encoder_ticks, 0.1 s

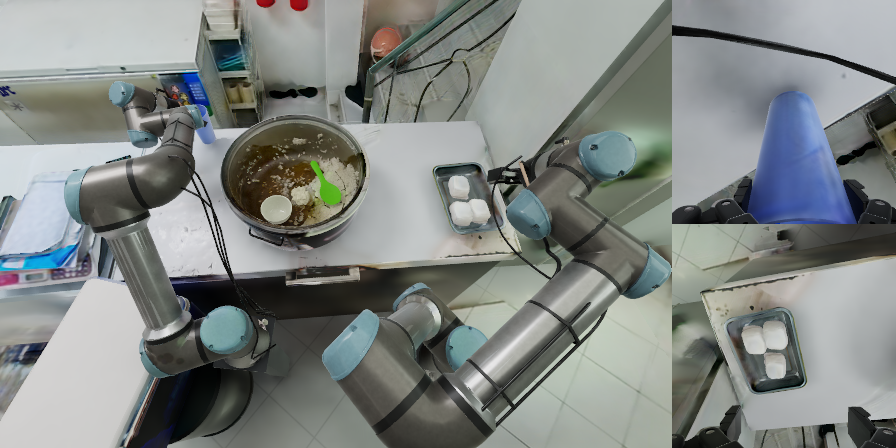R joints 45 -127 110 -94 -71 -41, 372 -366 431, 47 -1 -88, 1 100 0, 87. L joints 113 -45 70 -138 -121 50, 774 625 145, 51 -35 -78, 56 83 0, 76. Camera -141 33 1090, 47 2 -88, 8 -100 2
2558,608,3296,976,1242,1583,87,3332,1532,2840,483,670,2618,76

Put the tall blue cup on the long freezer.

2558,608,3296,976,1242,1583,87,3333,1548,2852,458,670,2617,40
